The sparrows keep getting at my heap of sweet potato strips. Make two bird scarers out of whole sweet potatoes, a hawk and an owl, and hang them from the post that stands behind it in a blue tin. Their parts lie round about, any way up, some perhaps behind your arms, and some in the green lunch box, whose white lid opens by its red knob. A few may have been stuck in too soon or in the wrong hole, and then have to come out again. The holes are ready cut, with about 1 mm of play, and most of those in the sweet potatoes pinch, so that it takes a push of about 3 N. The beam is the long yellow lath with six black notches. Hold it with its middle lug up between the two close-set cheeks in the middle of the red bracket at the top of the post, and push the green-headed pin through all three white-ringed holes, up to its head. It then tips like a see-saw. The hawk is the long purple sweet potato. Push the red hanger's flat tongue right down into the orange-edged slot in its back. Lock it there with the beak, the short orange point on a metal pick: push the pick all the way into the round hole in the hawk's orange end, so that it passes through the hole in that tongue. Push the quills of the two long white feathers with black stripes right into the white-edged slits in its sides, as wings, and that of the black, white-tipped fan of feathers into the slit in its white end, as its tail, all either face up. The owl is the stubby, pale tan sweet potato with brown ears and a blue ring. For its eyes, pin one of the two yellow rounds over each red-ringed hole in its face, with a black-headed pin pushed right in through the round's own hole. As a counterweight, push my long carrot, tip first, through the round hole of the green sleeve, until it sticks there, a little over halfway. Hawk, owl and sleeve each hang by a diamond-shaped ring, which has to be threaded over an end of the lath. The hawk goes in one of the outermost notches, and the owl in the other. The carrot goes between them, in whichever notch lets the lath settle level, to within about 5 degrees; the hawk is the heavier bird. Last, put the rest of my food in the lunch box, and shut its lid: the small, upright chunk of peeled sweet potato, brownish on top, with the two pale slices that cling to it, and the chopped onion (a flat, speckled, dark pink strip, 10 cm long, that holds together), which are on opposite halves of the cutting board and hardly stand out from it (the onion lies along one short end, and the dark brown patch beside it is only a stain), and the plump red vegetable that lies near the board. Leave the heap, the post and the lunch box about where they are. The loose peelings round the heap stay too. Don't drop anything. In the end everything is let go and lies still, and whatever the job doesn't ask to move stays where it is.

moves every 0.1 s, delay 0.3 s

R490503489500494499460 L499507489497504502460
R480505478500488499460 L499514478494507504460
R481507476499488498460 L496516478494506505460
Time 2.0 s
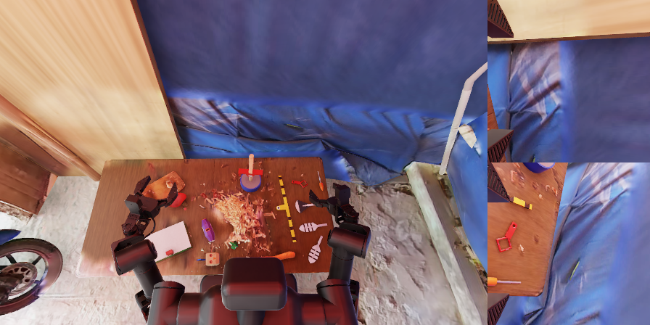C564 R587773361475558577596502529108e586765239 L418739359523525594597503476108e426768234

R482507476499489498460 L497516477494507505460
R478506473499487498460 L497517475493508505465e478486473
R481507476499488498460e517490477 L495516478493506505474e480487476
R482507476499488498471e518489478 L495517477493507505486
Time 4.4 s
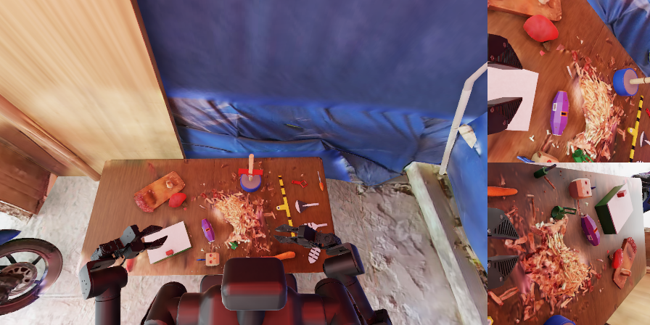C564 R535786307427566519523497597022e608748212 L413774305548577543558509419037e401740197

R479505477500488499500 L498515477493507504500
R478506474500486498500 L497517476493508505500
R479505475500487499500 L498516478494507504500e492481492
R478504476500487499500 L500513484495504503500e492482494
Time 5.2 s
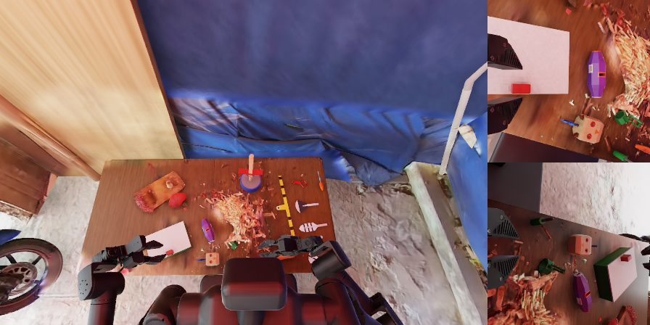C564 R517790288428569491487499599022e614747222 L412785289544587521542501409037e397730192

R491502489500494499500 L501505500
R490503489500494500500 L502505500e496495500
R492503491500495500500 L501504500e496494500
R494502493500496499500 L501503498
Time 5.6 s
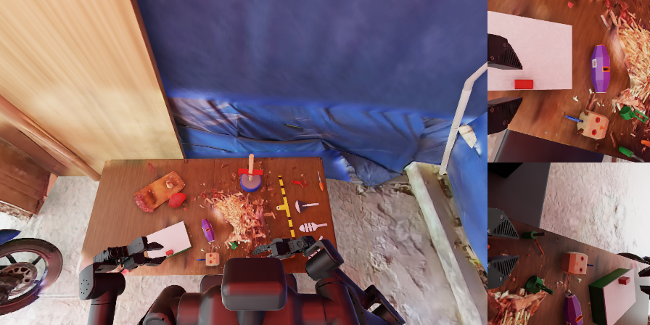C564 R512791283431570483476500597022e614748227 L412787287543588519540501408037e396729192

R495501494500497499500 L501502499
R495501495500497500500 L501502499
R495501495 L501502500
R495501495500497500500 L501503500
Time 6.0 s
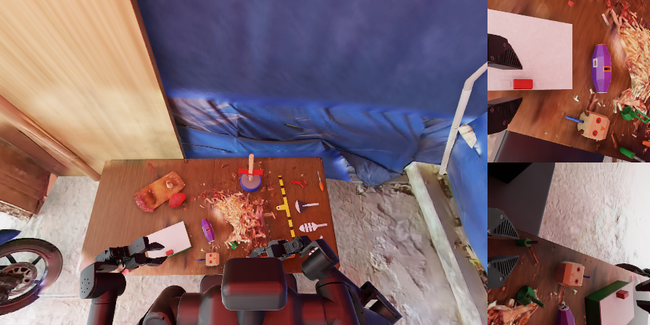C564 R509793280432571479470500595022e613749229 L412788287543588519540501408037e396728192

R495501495 L500502500
R497500498
hold
hold
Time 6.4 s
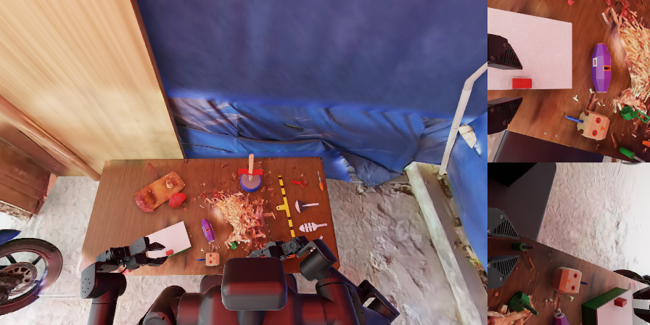C564 R507793277433571476466500594022e613750231 L413789287543588519540500408037e396728192

hold
L503507501
L506512502
L508512502
L506509503499500499500
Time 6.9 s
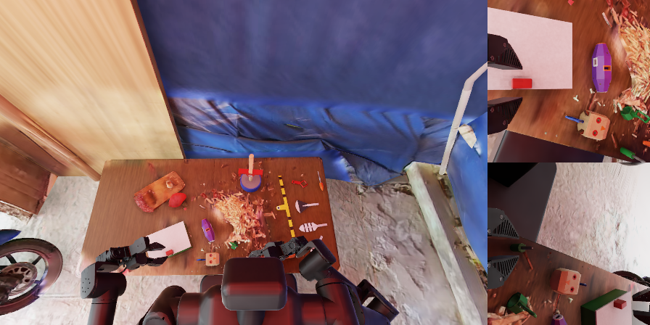C564 R507793277433571476466500594022e613750231 L413789287543588519540501408037e396728192

L504507503
L504507503
L504507502
L503505502
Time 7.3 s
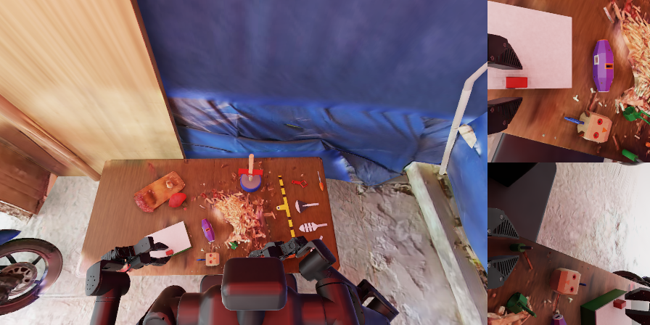C564 R507793277433571476466500594022e612750231 L415794288543588518540500408037e395729193

L502504502
L502504502
L501503501500500500463
L500501501500500500463
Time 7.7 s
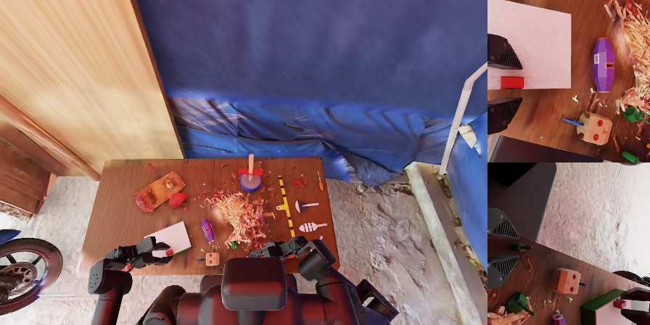C564 R507793277433571476466500594022e612750231 L416796289544588518540499408037e395729194

L500500501500500500472
L501500500500500500484
L501500500500500500484
L500500500500500500484
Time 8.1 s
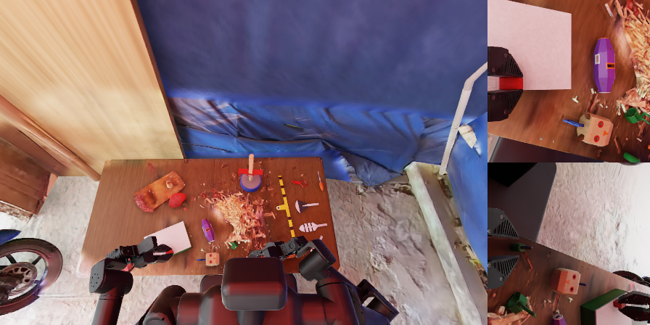C564 R507793277433571476466500594022e612750231 L417797289544588518540499408016e394729195

hold
L501500500
L501500501
L500500500
L500492502493500497490
L499485503487500494490
L498482504485500493490
L498482505485500493490
L497483507485500493490
L496483508485500492490
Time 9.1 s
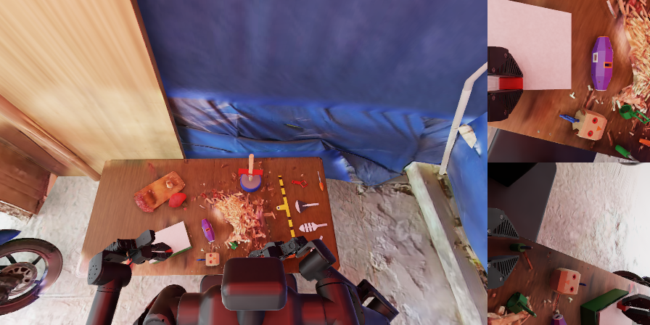C564 R507793277433571476466500594022e612750231 L417793289548587507539486409016e389728201

L496484509485500492490e475475541
L496484510485500493490e477470542
L494486509484500494490
L493486510484500493490
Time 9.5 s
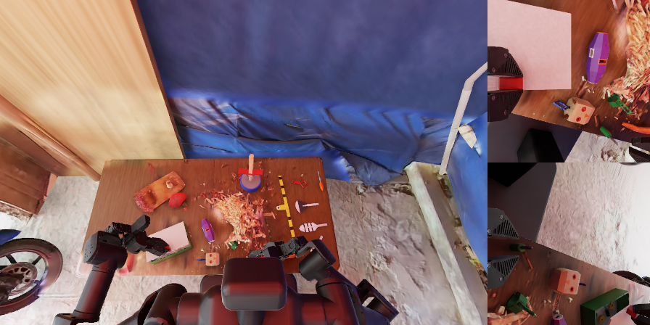C564 R507793277433571476466500594022e612750231 L416786292557581488536462415016e380723217

L493487512484500493490
L492488512484500493490
L491489512484499494490
L490490513484499494490
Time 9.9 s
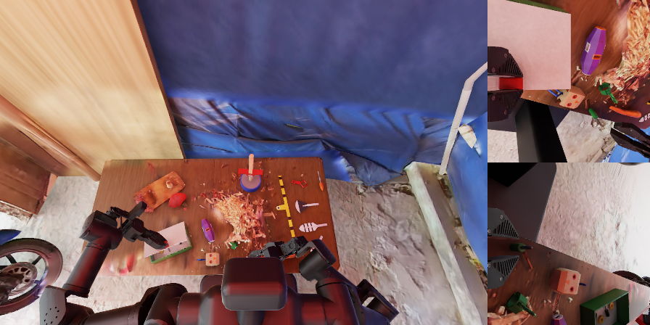C564 R507793277433571476466500594022e612750231 L414780295564571470531441426016e374711235

L492496507490500497490
L496502500496500500490
L499501498499500500540
L500500499500500500540
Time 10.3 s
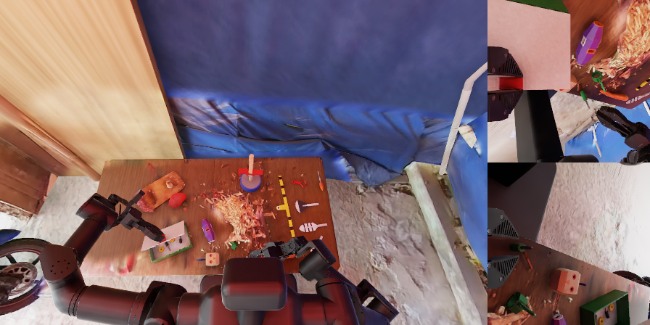C564 R507793277433571476466500594022e612750231 L412775301570557458525424440016e375694257

L500500499500500500540
L501499499500500500527
L501499499500500500514
L500500500500500500507
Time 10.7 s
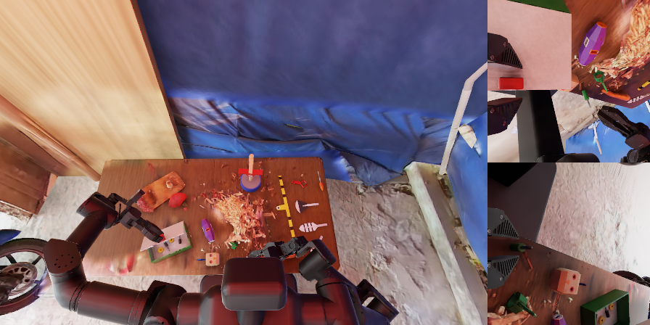C564 R507793277433571476466500594022e612750231 L412775301570556456525423441045e376693260

hold
hold
hold
hold
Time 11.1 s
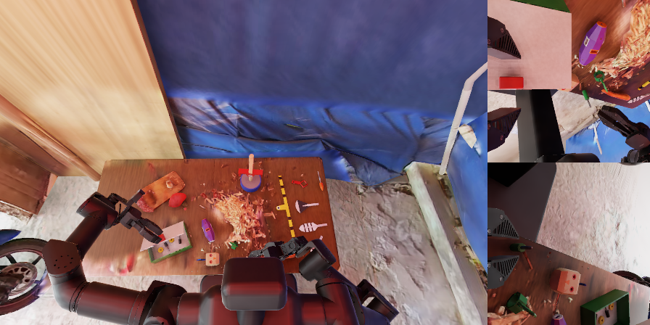C564 R507793277433571476466500594022e612750231 L412775301570557456525423441065e375694258

L501502500507500503500
L502504501514500506500
L506502503518500506500
L507500505519500506500
L509498507520500506500
L506498506519500507500e508524463
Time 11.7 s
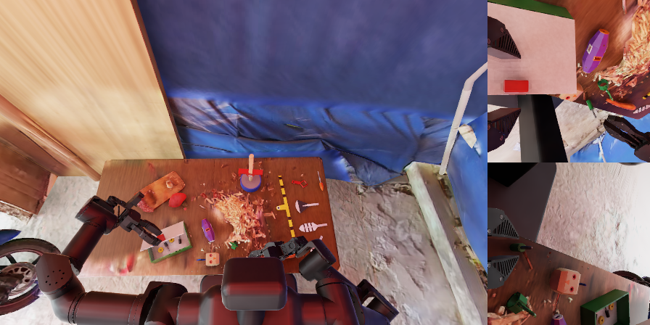C564 R507793277433571476466500594022e612750231 L410778300565566463531432433065e374699249

L505501502518500507500e508514466
L502504499517500508500
L503504499517500507500
L503503500517500507500
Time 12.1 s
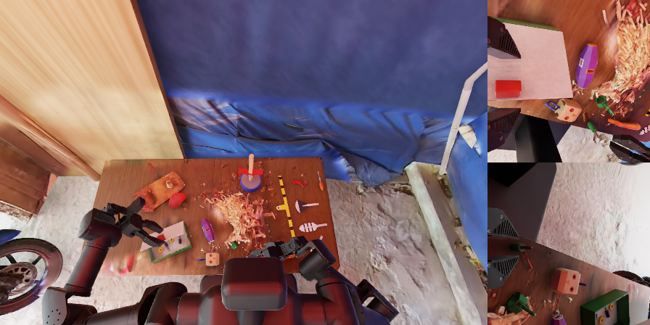C564 R507793277433571476466500594022e612750231 L412779302558579483536456418065e375717231

L503503501515500507500
L503502501514501507500e512506473
L502501502512501505500e510503479
L500500502509500504500
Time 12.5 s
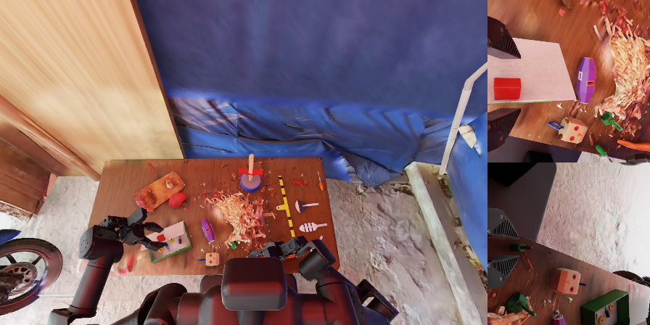C564 R507793277433571476466500594022e612750231 L413781302550587503540481410065e380723217

L495496511505500503500
L491491519503500502500
L488486525
L487485527
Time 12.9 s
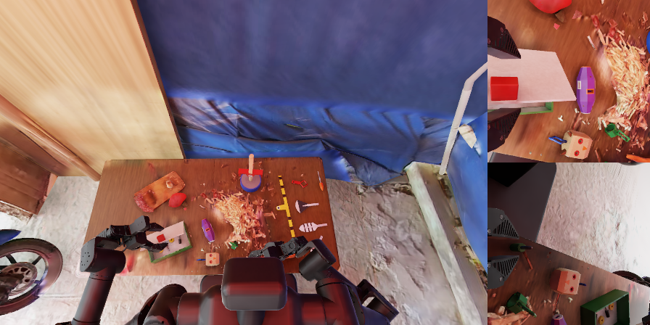C564 R507793277433571476466500594022e612750231 L413781303544588516540497408065e383725210

L486486529
L485489529
L485493527
L487496523
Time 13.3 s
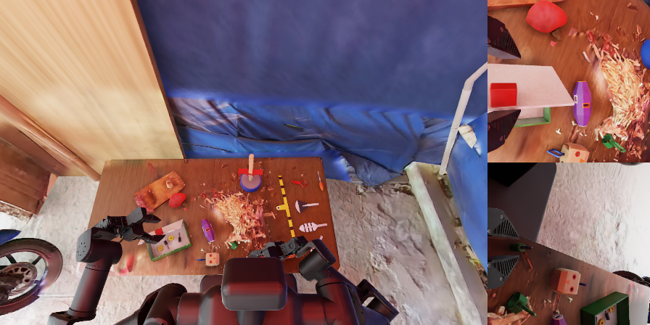C564 R507793277433571476466500594022e612750231 L409776313544588518539499408066e379722218

L490498519
L494499511
L495500509
L495501510
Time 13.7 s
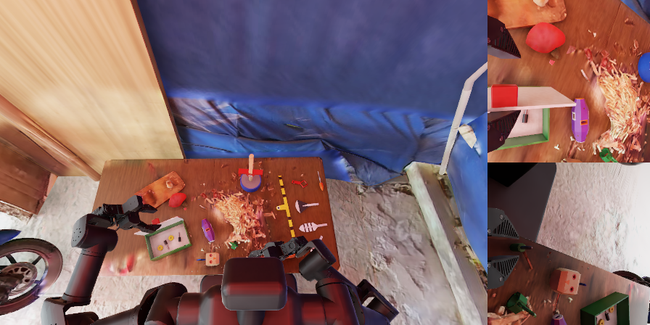C564 R507793277433571476466500594022e612750231 L405774322543588518539499408066e376718227

L495500510
L496500508
L496500508
L496500508
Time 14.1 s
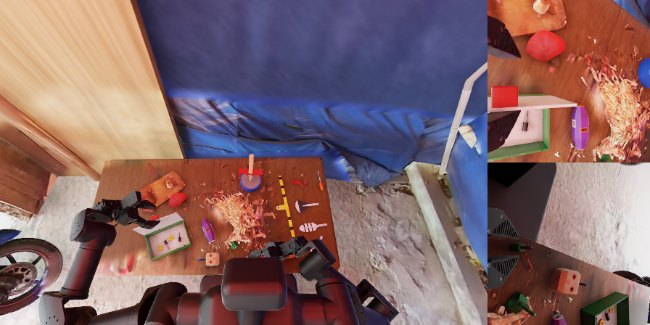C564 R507793277433571476466500594022e612750231 L403774326543588518540499408066e375715231

L496500508
L496500507
L498500504
L499500502
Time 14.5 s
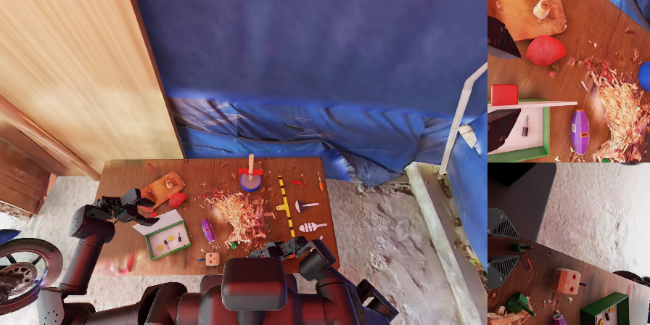C564 R507793277433571476466500594022e612750231 L402774329543588518540499408066e374713234

hold
hold
R498502499
R496503499
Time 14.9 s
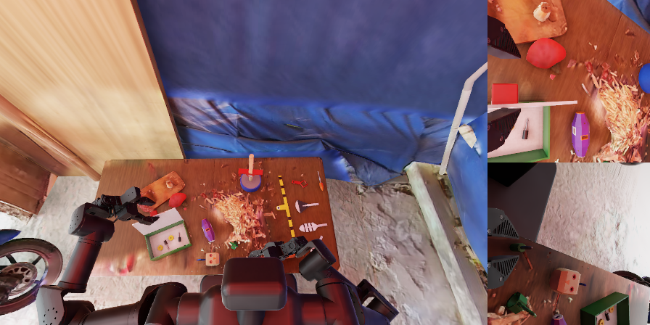C564 R507793277433571476466500594022e612751231 L401774330543588518540499408066e374712235

R494503498
R494503498
R494504497
R494504497
R494504497
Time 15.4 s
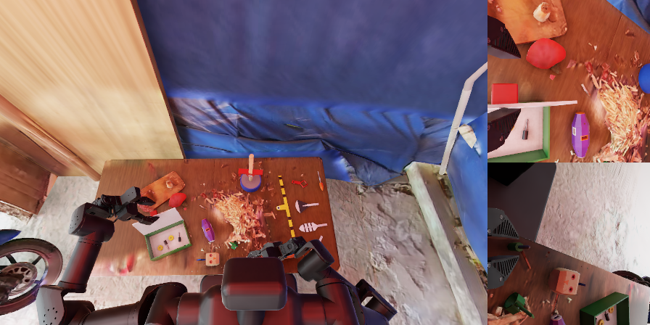C564 R505794277433571476466500594022e611751231 L401774330543588518540499408066e374712235

R494503498500501500500
R495503498
R495504497
R495504497
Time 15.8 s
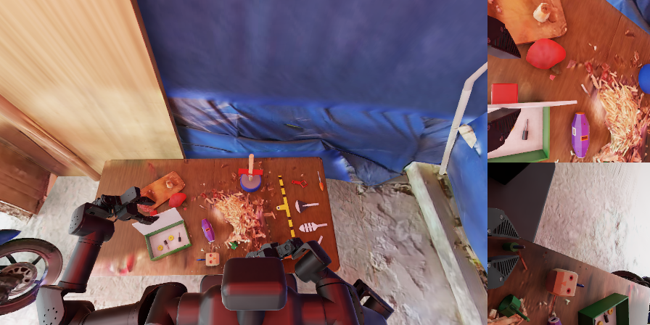C564 R502795276433571476466500594022e610753231 L401774330543588518540500408066e374712235

R495505497
R495505498
R495505497
R495505498
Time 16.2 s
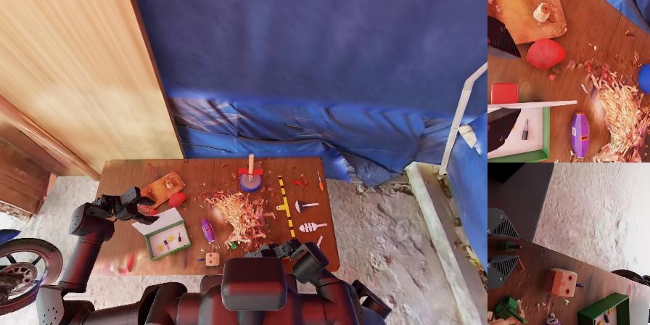C564 R500796275433571477467500594022e609753231 L401774330543588518540500408066e374712235

R496505498
R496505498
R495505498
R496504498
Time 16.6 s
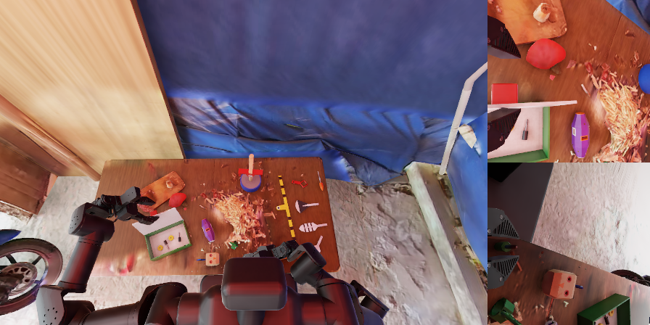C564 R498798275433571477467500594022e607754231 L401774330543588518540500408066e374712235

R498503499500500500478
R499501499500500499478
R500501499500500499485
R500500499500500500495
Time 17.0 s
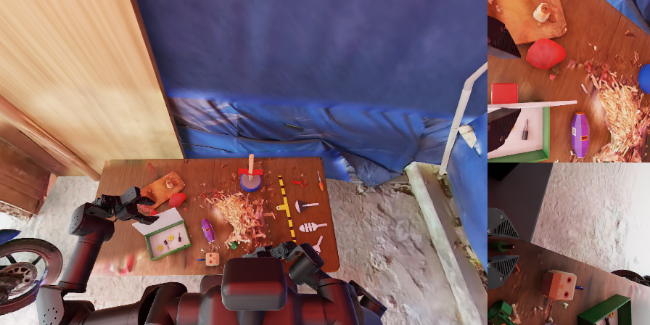C564 R497799274433571477467500594019e606755231 L401774330543588518540500408066e374712235

R500500500500500500495
R500500499500500500495
hold
hold
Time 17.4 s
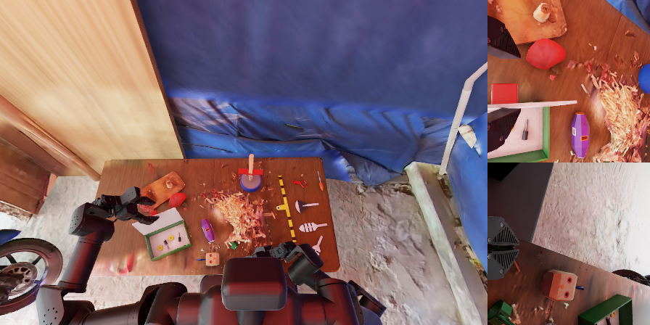C564 R497800274433571477467500594006e606755232 L401774330543588518540500408066e374713235

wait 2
R502485500 L502483496
R504468501 L505465493500500499500
R513462508 L515464492502503497500
R521464512 L521473491504506495500
R521466513503500504495 L528482489504508493471
R515466511505500507495 L532485489505509492471
R514470510505501506495 L532488489504509492477
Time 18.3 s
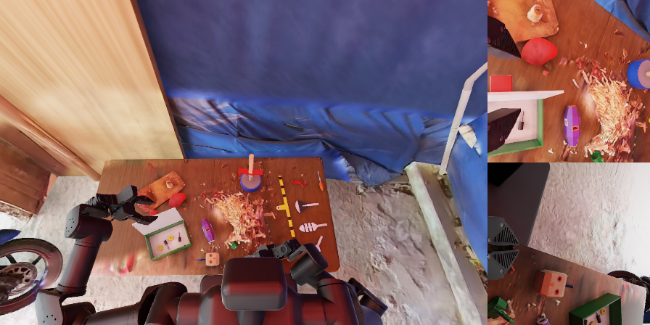C564 R500788274433571476466501594006e607754232 L405764327546587518538500407066e374714233

R511469508505500507495 L532489489504509492491
R509466508506500509495 L533490488504509492500
R509464508507500510495 L534490487504509492500
R506478506504500507495 L521494491503506495500
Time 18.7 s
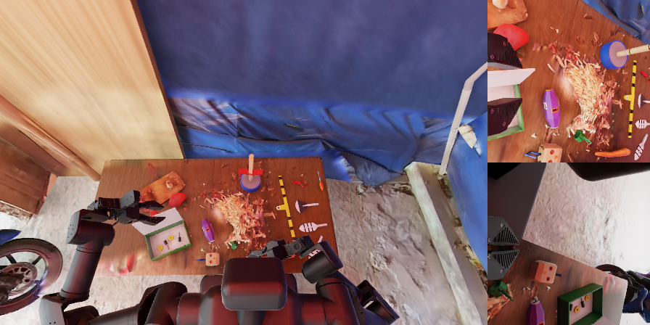C564 R506775278428566480466492594006e612751229 L416758323557581517527502404038e376718229

R505481506504501507495 L522494491503506495500
R504475506506500510495 L530491489504508493500
R505471507507500511495 L535490488505510492500
R505474507506500511495 L534490488505510491500
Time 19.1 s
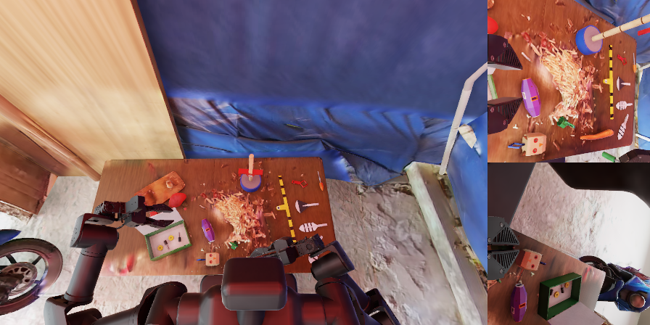C564 R508763280420558484467480592006e612749223 L427754319565574515517505402037e377721227

R504476507506500511495 L535489487504510491500
R503478506506500511495 L534490487504509492500
R502480506506500511495 L534490487505510492500
R502481506507500511495 L535489487505510491500
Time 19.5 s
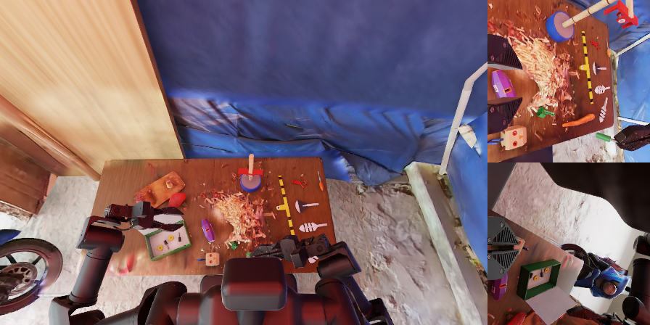C564 R509752281412546488470466589006e609750217 L439750314575566510505509401037e378724227

R502481506506500511495 L534489487504510491500
R502482505506500511495 L534490486504510492500
R501484505507500511495e493503497 L535490487505510492500
R501485505506500511495e493504499 L534489487505510492500
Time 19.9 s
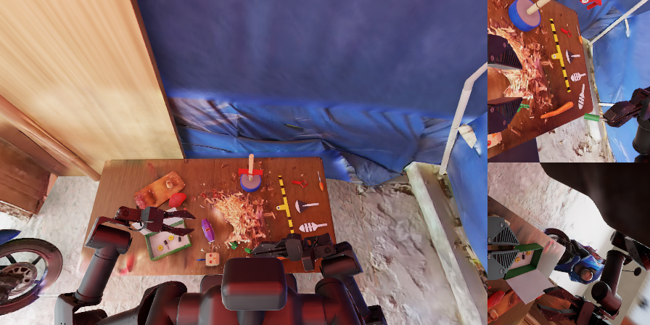C564 R509743283406533491475453585006e604751213 L453746309583556504494516401037e379726228

R500489504505500510495 L534489486504510492500
R499490503505500510495 L535489486504510491500
R498492503505499509495 L534490486504510491500
R497494503504499508495 L533490486504510492500
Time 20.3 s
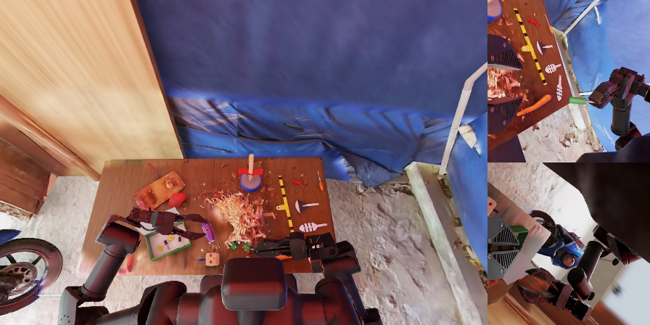C564 R510736284402520493483442579006e601753212 L466742304589546496483524404037e379726231

R497496502504499507495 L531491487504509493500
R498497501503500507495 L527492488503508494500
R498498501502500506495 L522493490503506495500e507515512
R499499501501500503495 L513495494502504496500e506513506
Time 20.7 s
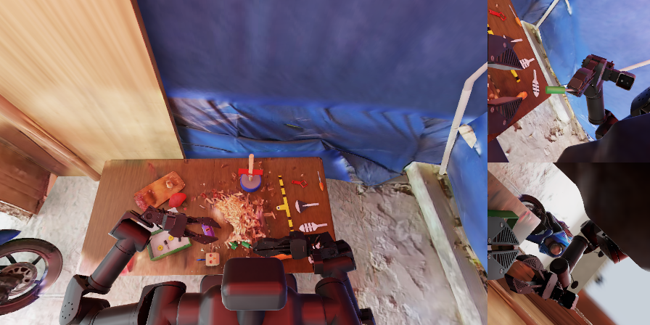C564 R509733285401509493489434574006e597756212 L479738299592536487474532409037e379727237

R499499501502500504495e502501504 L511497495501503497500
R498499501503499505495e501501505 L511499496
R498501500502499505495 L511499496
R498499501502499504495 L510500496500502499500
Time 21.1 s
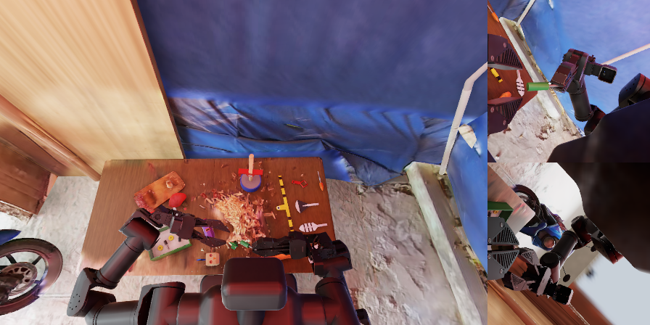C564 R508733286400502494494431572006e594757212 L486735296593531481470536412037e381731241

R498499501502500504495 L508500497
R499498501502500504495 L508499497500502498500
R499499501502500503495e504500505 L507499497
R499499501502499503495e506499506 L507499496
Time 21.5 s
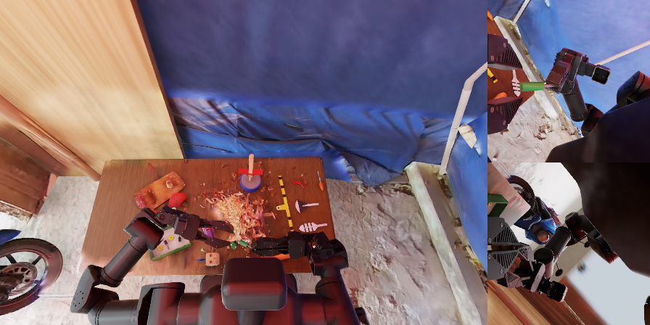C564 R507732286400497493497428569006e593758214 L490736294593530480469537412037e382732243

R499501500 L506499497501501499500
L504499498
L501499499
hold
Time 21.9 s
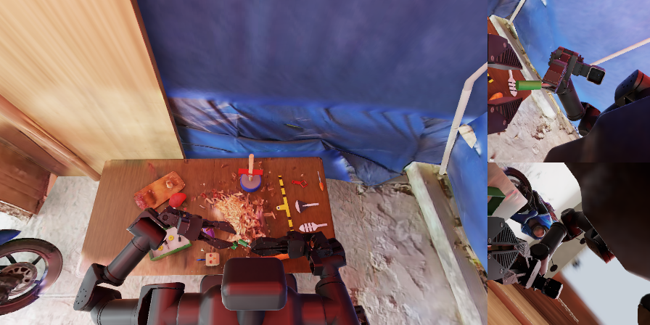C564 R507732286401493492500426567006e593758215 L492736294593529479469538413037e383734244

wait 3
L507501497
L512503495
L512503494
L510502496
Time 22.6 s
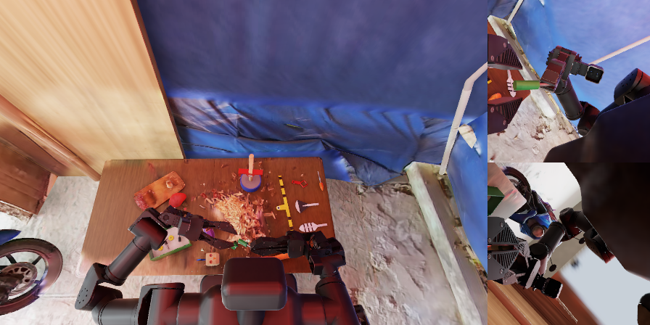C564 R507732286401493492500426567006e593758216 L493736293593529479468538413037e383735244

L509501497499499500500
L508501497
L507502496
L506502497
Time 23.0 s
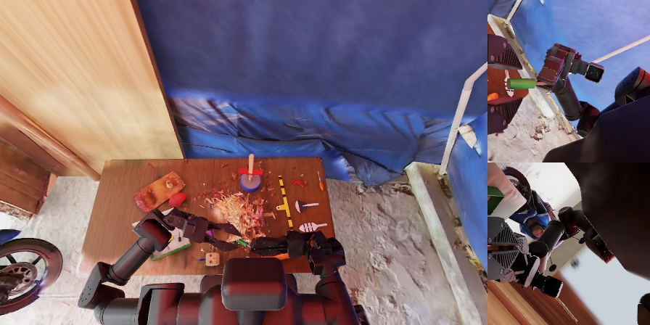C564 R507732286401493492500426567006e593758216 L497737292593529479469538413037e384737245

L506501498
L504501499500500500463
L502500499500500500463
L501500499500500500472
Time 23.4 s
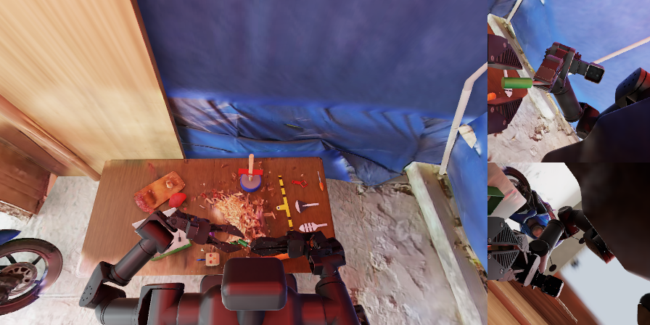C564 R507732286401493492500426567006e593758216 L500737291594529479469538413037e385737245

L501500499500500500486
L501500499500500500486
L501500499500500500486
hold
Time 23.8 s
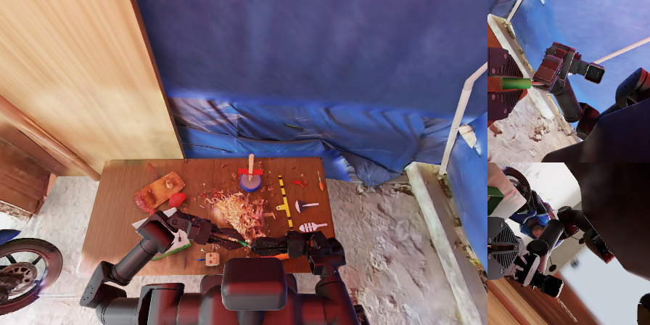C564 R507732286401493492500426567006e593758216 L500737291594529479469538413015e385738245

hold
hold
hold
R500500500500501501516
R500500500500501501516
R499501500500500500514
R500501500500500499506
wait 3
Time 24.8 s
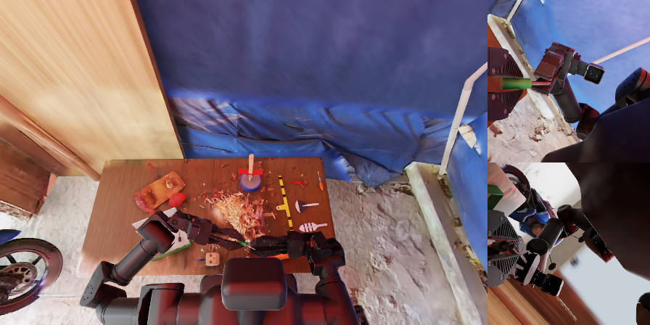C564 R507732286401492492501426567019e593758215 L501737291594529479469538413015e385738245

hold
R514504502501499498500
R528506505502498496500
R526510509505497491511
R518512510508496487511
R513512511509495486509
